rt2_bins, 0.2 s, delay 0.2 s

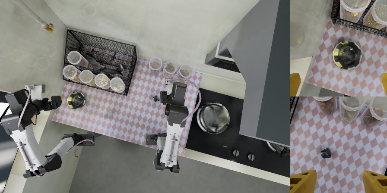R 276 -312 268, 46 2 -89, 5 -100 1, 54. L 254 329 272, 47 1 -89, 3 -100 1, 94. Camera 149 -195 1113, 13 2 -99, -1 -100 -2

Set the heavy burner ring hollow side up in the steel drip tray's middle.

0 127 150 122 127 126 153 114 111 138 120 132 120 148 0
